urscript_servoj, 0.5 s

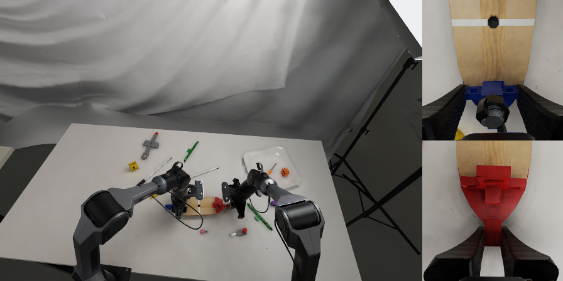R joints 18 117 -69 30 47 -102, 328 -107 23, -6 36 -93, 99 16 0, 18. L joints -35 114 -74 1 58 45, 298 96 46, -1 3 -100, -99 -14 0, 61. Camera -70 -37 919, 64 3 -77, 9 -100 3
servoj([0.3147, 2.0409, -1.2040, 0.5214, 0.8254, -1.7886]) # right
rq_move(209) # right
servoj([-0.6168, 1.9936, -1.2888, 0.0130, 1.0047, 0.7873]) # left
rq_move(100) # left

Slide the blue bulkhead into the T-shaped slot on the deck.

rq_move(247) # right
servoj([-0.6319, 1.9668, -1.2542, 0.0106, 0.9843, 0.7655]) # left
rq_move(102) # left
